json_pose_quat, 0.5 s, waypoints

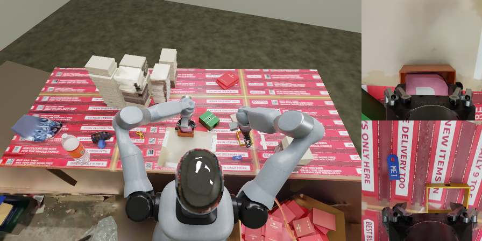R 465 -340 60, 4 -25 -97, 99 14 0, 91. L 553 39 47, 12 -1 -99, 9 100 0, 78. Camera -154 36 1192, 56 3 -83, 3 -100 -2
{"right": {"position": [0.465, -0.340, 0.060], "rotation": [0.096, 0.651, 0.748, -0.083], "gripper": 0.091}, "left": {"position": [0.553, 0.039, 0.047], "rotation": [0.060, 0.043, 0.997, -0.003], "gripper": 0.078}}

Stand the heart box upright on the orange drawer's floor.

{"right": {"gripper": 0.092}, "left": {"position": [0.554, 0.039, 0.033], "rotation": [0.062, 0.042, 0.997, -0.003], "gripper": 0.037}}
